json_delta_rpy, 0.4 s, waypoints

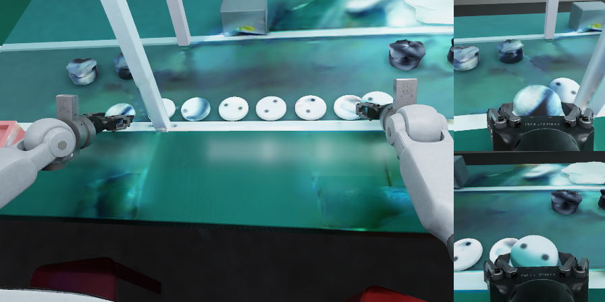R 730 -418 59, 79 2 -61, 2 -100 0, 85. L 692 271 68, 79 -8 -61, -10 -99 0, 84. Camera 1 -200 855, 58 16 -80, 10 -99 -12

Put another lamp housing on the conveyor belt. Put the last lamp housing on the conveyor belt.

{"right": {"position": {"x": 42.7, "y": -47.9, "z": -42.0}, "rotation": {"roll": -0.2, "pitch": 0.1, "yaw": -0.9}, "grip": 0.64}, "left": {"position": {"x": 78.2, "y": 20.6, "z": -44.8}, "rotation": {"roll": 0.2, "pitch": 0.5, "yaw": 2.2}, "grip": 0.65}}
